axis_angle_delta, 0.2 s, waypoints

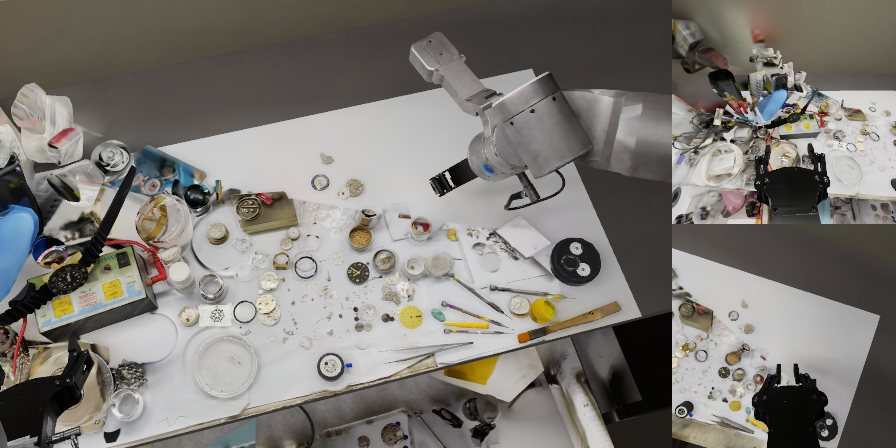R 490 -206 74, 34 2 -94, 9 -100 1, 24. L 460 311 159, 81 -10 -58, -14 -99 -2, 70. Camera 194 105 847, 36 -18 -92, -45 -90 0

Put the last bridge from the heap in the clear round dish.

right position: 5.0 4.8 0.0; rotation: 0.10 0.09 0.99 5.1; gripper: 2.4
left rotation: 0.81 -0.33 0.49 0.1
